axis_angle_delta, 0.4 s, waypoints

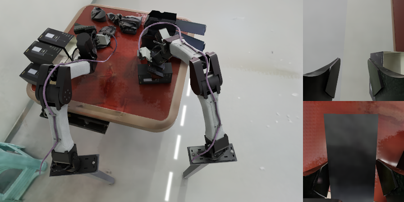R 453 -76 72, 7 62 -78, 100 -3 6, 87. L 623 281 234, 98 18 4, 4 1 -100, 56. Camera -166 -35 861, 48 -2 -88, -8 -100 -2

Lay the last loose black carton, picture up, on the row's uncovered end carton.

right position: 0.0 0.0 0.0; gripper: 6.2
left position: 0.0 0.0 -0.6; gripper: 4.0
